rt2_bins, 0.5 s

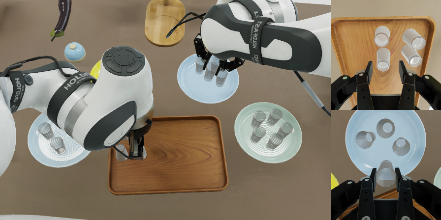R 535 -106 111, 1 10 -99, -41 -91 -10, 33. L 318 72 69, 1 -3 -100, 100 9 1, 51. Camera -16 3 850, 49 1 -87, 6 -100 2

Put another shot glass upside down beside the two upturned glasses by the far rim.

0 116 147 175 194 113 143 254 128 128 170 56 122 129 58
